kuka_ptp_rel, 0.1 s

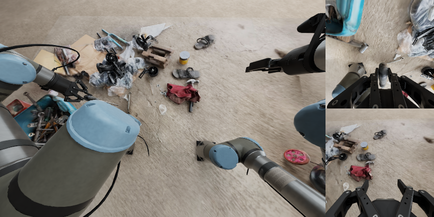R joints -72 -53 -110 -79 83 16, 370 -369 432, 49 0 -87, 0 -100 0, 87. L joints -29 -72 -112 -101 86 -18, 273 487 263, -5 -26 -97, 98 -18 0, 31. Camera 74 -1 760, 30 5 -95, 7 -100 -3

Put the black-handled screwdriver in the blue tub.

L: PTP_REL {A1 3.14, A2 -1.95, A3 1.85, A4 0.08, A5 0.26, A6 1.13}
L: GRIP(0.3)
